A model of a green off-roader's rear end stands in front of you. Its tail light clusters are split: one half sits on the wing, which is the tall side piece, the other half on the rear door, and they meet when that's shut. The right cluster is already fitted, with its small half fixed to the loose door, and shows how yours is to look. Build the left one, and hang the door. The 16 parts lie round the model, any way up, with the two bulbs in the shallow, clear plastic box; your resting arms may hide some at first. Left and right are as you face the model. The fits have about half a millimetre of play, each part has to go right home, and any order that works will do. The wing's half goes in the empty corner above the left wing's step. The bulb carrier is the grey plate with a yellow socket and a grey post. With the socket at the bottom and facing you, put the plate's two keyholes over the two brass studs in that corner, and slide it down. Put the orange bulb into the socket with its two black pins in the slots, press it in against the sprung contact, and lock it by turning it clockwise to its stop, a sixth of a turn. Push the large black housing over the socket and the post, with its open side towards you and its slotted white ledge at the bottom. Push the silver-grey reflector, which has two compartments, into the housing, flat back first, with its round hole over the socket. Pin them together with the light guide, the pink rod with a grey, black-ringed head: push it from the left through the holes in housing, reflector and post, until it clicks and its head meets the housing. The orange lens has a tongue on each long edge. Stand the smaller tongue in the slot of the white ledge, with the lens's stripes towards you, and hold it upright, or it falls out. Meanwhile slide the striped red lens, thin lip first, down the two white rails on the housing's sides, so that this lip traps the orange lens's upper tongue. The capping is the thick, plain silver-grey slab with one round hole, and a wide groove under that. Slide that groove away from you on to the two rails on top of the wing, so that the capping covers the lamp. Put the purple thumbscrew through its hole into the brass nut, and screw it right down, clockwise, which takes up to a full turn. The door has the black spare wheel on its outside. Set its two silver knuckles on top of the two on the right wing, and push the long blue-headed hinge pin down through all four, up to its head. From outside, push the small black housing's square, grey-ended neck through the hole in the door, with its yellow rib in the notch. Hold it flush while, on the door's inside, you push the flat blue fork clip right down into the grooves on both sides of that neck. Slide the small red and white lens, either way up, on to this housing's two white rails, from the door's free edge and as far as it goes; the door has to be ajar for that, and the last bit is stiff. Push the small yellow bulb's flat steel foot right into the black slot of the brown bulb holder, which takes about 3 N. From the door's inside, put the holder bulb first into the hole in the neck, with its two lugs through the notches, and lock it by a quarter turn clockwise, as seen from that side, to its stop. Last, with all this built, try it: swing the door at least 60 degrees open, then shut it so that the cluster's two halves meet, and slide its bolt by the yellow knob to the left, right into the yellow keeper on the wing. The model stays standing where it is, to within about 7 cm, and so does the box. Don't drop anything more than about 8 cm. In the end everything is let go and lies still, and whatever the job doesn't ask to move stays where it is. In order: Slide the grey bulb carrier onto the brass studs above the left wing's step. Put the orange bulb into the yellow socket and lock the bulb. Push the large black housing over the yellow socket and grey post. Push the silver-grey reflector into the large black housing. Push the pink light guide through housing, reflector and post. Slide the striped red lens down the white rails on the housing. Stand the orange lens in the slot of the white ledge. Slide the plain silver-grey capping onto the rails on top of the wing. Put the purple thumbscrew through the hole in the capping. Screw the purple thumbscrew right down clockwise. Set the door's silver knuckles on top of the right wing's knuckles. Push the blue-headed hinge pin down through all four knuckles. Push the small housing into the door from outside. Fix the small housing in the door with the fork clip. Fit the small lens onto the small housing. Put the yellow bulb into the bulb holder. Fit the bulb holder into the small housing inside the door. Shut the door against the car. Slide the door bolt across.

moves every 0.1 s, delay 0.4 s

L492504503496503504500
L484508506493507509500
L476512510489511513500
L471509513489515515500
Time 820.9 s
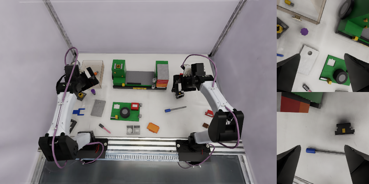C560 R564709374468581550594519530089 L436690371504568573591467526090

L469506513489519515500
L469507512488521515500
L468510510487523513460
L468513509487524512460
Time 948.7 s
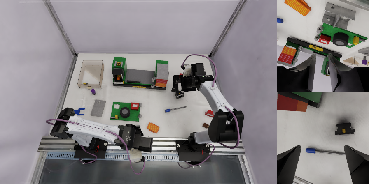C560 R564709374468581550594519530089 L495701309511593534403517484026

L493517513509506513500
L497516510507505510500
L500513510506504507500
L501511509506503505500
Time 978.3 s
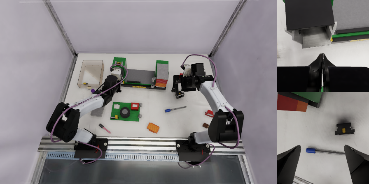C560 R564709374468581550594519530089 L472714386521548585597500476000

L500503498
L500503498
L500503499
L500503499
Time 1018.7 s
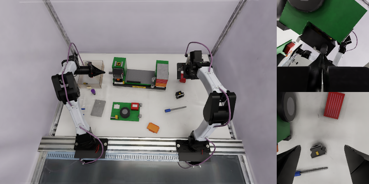C560 R579709398498583555600497508089 L446700406589532532511416553000

hold
hold
hold
R501507510504502499500
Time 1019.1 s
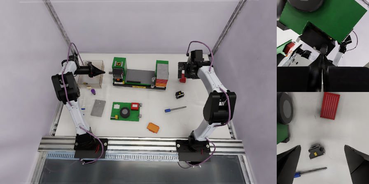C560 R580709398501583555600496505089 L446700406589532532511416553000

R503513520508506499500
R506521530513510498480
R508527534516512498480
R506524526513510498485
R506520525513509499500
R506515524513507499500
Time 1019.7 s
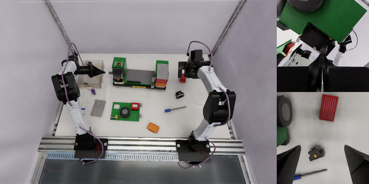C560 R581710401503582558600495502087 L446700406589532532511416553000

R506515522513507500500
R505518518510506500500
R503517514507504500500
R502514511506502499500
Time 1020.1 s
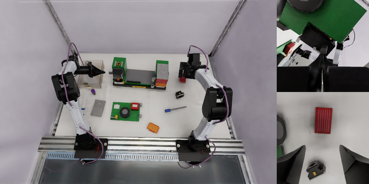C560 R584717408511575565599494490070 L446700406589532532511416553000

R502512508504501499500
R502513506503501499500
R501514505
R502515504
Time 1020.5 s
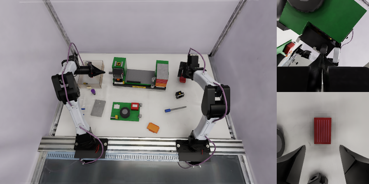C560 R584721413513571569599495486070 L446700406589532532511416553000

R502512503
R501509501
R501507500
R501506499
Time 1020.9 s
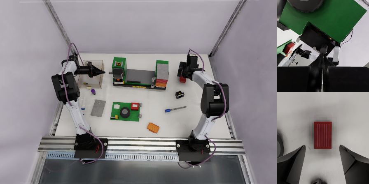C560 R585724415514570570599495486070 L446700406589532532511416553000

R502506499
R501507498
R501506498
R501504499
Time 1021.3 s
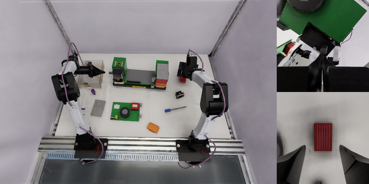C560 R585724416514570570599495485070 L446700406589532532511416553000

hold
hold
hold
hold
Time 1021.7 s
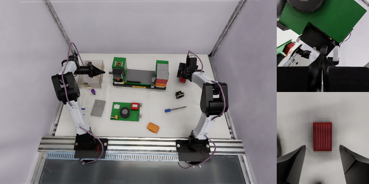C560 R585726415514570570599495485070 L446700406589532532511416553000

hold
hold
hold
hold
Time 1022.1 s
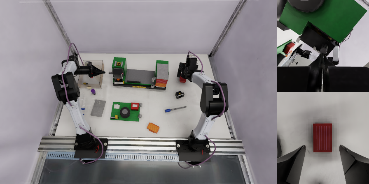C560 R585726416515569571599495485070 L446700406589532532511416553000

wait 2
R501508502
R501515505
R501519508
R501519509
R501513509
R501506510
R501504510
R501504509
R501505509
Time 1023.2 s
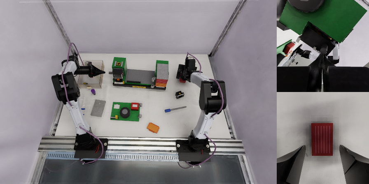C560 R585733416515571569599494485070 L446700406589532532511416553000

R501505509
R501502508
R500499507
R500496507
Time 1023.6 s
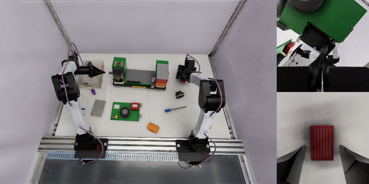C560 R586735418515570569599494485070 L446700406589532532511416553000

R500495507
R500495506
R500495506
R500495506
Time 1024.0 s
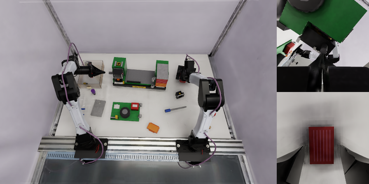C560 R586737418515571569599494484070 L446700406589532532511416553000

R499496505
R499496504
R499496504
R499496504
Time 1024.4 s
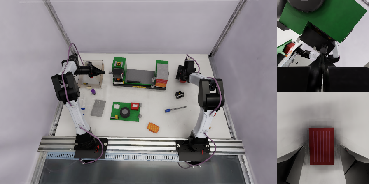C560 R586737419515570570599494484070 L446700406589532532511416553000

R499496503
R499497503
R499498502
R499498501
hold
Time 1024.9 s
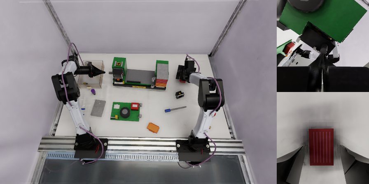C560 R586737419515570570599494484070 L446700406589532532511416553000

hold
R499500500500500501460
R499500500500500500460
R500500500500500500460
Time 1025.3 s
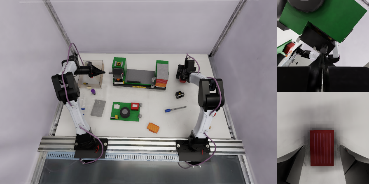C560 R586736420515569571599495485070 L446700406589532532511416553000

R500500500500500500460
R500500499500500500460
R500500499500500500460
hold
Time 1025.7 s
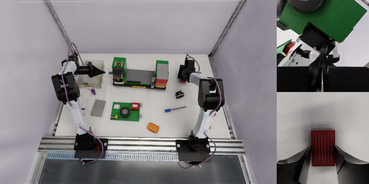C560 R586736420514569571599495485046 L446700406589532532511416553000

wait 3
R500492501
R500484502
R500469505
R500456507
R500455506
R500451502
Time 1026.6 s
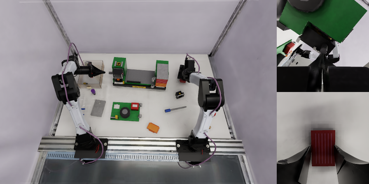C560 R586736420514569571599495485046 L446700406589532532511416553000

R500449498
R500444497
R499439496
R499437493
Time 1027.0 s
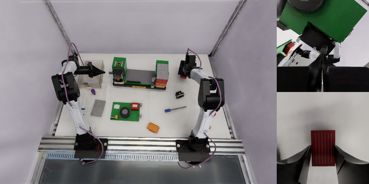C560 R586726425514568572599495485046 L446700406589532532511416553000

R498439489
R493442486498497498490
R487444484498496496490
R483446482498494494490
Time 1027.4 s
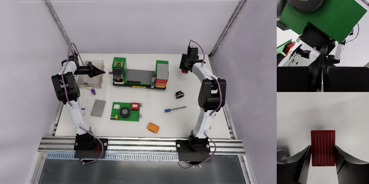C560 R586712428514568572599495485046 L446700406589532532511416553000

R474449483499491491490
R467452484500488487490
R470460484500489486490
R468466485501488484490
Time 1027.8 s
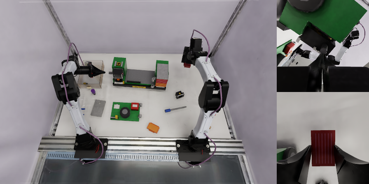C560 R584698428514567573599494487046 L446700406589532532511416553000

R468469487502488482490
R476474489502491485490
R472474490504490484490
R469476492505489483490
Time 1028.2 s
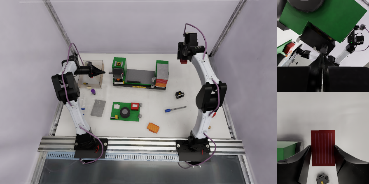C560 R574689427510566575599486499046 L446700406589532532511416553000

R476480493504491485490
R471480494506491484490
R467480495508490484490
R472481497508492485490
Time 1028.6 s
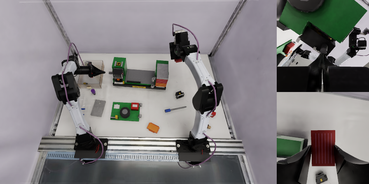C560 R563685426508563577596474512046 L446700406589532532511416553000

R468484497509491485490
R465488496508490485490
R469491496507492486490
R467497493507492485490
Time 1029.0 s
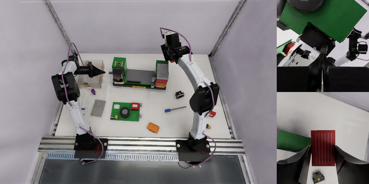C560 R551683424506560580588459524046 L446700406589532532511416553000

R464502491507492484490
R467505491506492484490
R465505489507492484490
R464503489508492484490
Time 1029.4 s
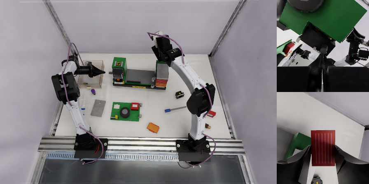C560 R540679423502553585580448531046 L446700406589532532511416553000

R466506488508493485490
R465507485508493484490
R463508483508493485490
R464510482508493485490
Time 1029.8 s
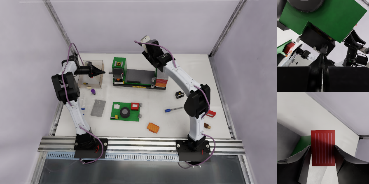C560 R527681419498548587568437537046 L446700406589532532511416553000

R464511479508493485490
R466513478508494485490
R467514476509494485490
R468514474509495485490
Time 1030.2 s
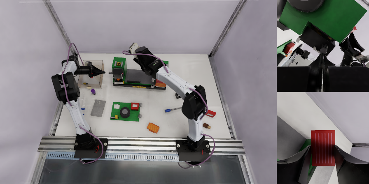C560 R514682414493543590555427539046 L446700406589532532511416553000

R470514472509495485490
R471513471509495486490
R473513468509495487490
R475514467509496487490
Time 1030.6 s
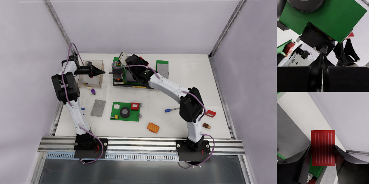C560 R502685407488538592542418539046 L446700406589532532511416553000

R476515465510496487490
R479515464510497487490
R482516463510497488490
R485514465509498489490
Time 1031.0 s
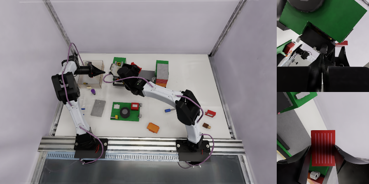C560 R493687398484533593530412537046 L446700406589532532511416553000

R492510474507499492490
R496509478506500493490
R500509480506501493490
R501510481505502493490
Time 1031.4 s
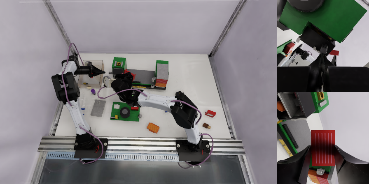C560 R483692386478527594515406531046 L446700406589532532511416553000

R502510482505502494490
R500508482504501495490
R502510485503501495490
R503510487503502495490
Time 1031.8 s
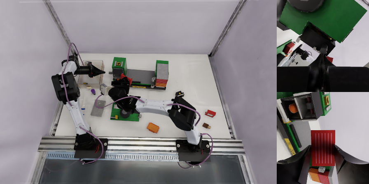C560 R481693381476524594510404527046 L446700406589532532511416553000

R504510488502502495490
R503510487502502495490
R503511487502502495490
R504511490502502496490
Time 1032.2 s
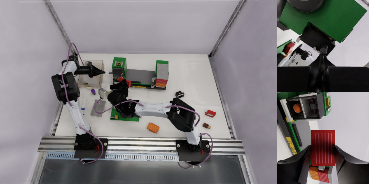C560 R479693377475522594507403524046 L446700406589532532511416553000

R506511492501502496490
R507511495501503496490
R507510495500503496490
R507510495500503497490
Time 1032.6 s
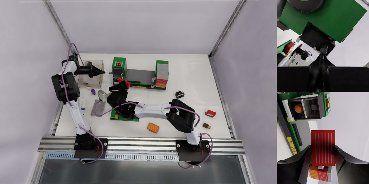C560 R478693375474520594506403522046 L446700406589532532511416553000

R506510495500503497490
R506509496500502497490
R503507497
R502503498
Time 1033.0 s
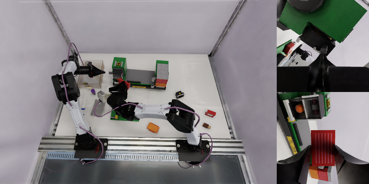C560 R478693374474520595505403522046 L446700406589532532511416553000

hold
hold
hold
R496504486502498498490
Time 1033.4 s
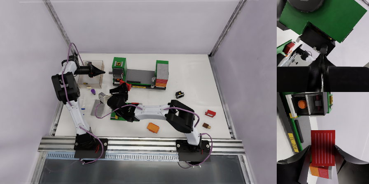C560 R479696373477521595502402522046 L446700406589532532511416553000

R493508472504496495490
R492509469505495494490
R491508464506494493490
R493505466507495494490
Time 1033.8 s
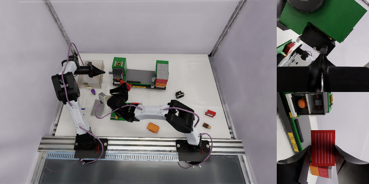C560 R480696373477520595503402522046 L446700406589532532511416553000

R497502478506498495490 L494495501
R500499489504500497490 L488491502501500500500
R500497499 L486476504504500500540
R502496503 L486465505506500500540
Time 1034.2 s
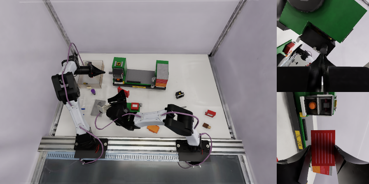C560 R477700362471519594495402518046 L446700406589532532511416553000

R502497504 L487468504505500499540
R501498504 L497467498505502500540
R501499503 L508465493506504502540
R501499503 L514465491506505503535
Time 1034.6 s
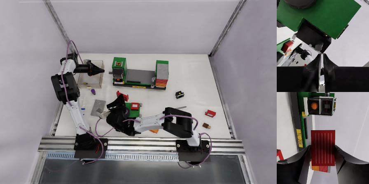C560 R476701357470516594492401514046 L445695406589532532512415551021

R501499503 L524467486508508508513
R500499502 L533471482509510513507
L531482482508510514500
L531491480507510517500
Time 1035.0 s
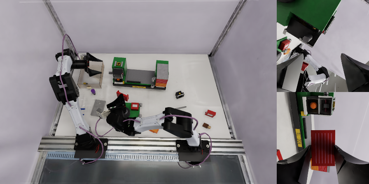C560 R476700357471515594491401513046 L444685406589532533513413547082

L528498480507510519500
L519503485506508517500
L521504482507509518500
L522505479508511520500
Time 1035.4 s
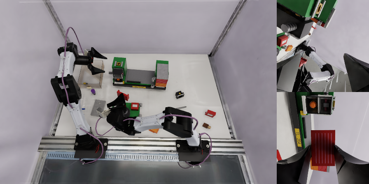C560 R477700358471515595491401513046 L456676400589537526526411538088

L524507474509512523500
L526507470510514524500
L522509469511514524500
L516511470511513524500
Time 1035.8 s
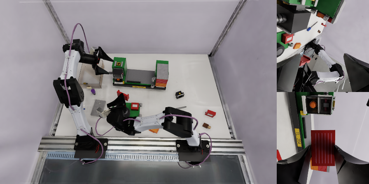C560 R477700358471515595491401513046 L464675394585548520542414529088

L511514472511513525500
L508515473511513525500
L506514474512513525500
L504514474512513525500
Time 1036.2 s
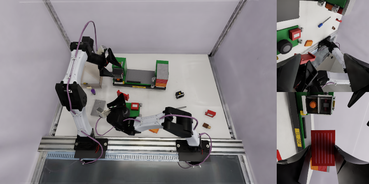C560 R477700358471515595491401513046 L474673384579560514559420514088

L500513476514512524500
L498512478514512524500
L495512480515512524500
L494510483516513523500
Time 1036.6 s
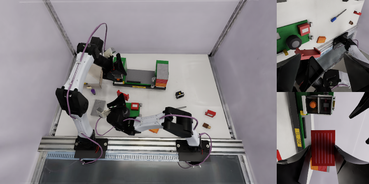C560 R477700358471515595491401513046 L480675371566575510575435493088

L492512485517513523500
L491511486517512523500
L490512491517511521500
L491511497517510520500
